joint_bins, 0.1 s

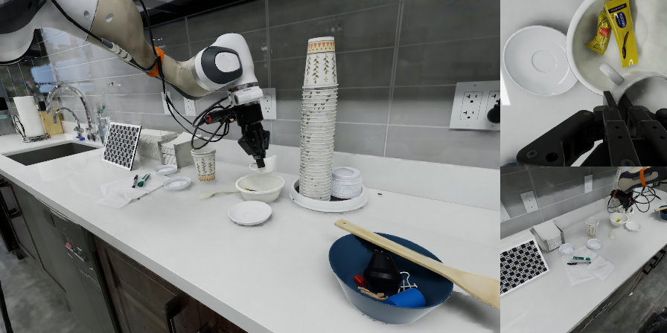R joints 7 39 -22 -77 -2 118 79, 721 -161 128, -2 -24 -97, 100 4 -3, 8. Camera 146 -567 361, 75 58 -33, 59 -80 -6

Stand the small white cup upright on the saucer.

126 118 128 113 131 137 124 0
